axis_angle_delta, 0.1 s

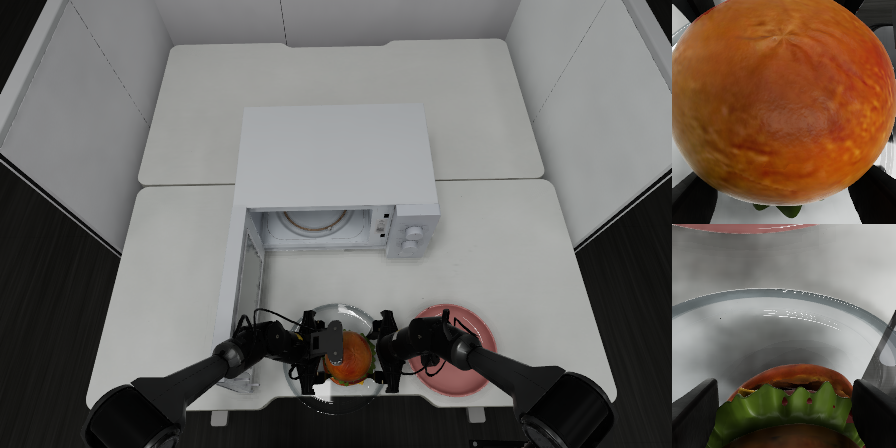R 216 -53 59, -1 42 -91, -100 2 2, 76. L 216 50 77, 1 -45 -89, -100 2 -1, 74. Camera 58 17 995, 46 1 -89, -2 -100 -2

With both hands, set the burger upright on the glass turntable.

right position: 0.0 1.6 0.0; rotation: 0.91 -0.42 0.05 2.7; gripper: 7.6
left position: -0.1 -0.5 -1.5; rotation: 0.20 0.79 -0.57 0.6; gripper: 7.5
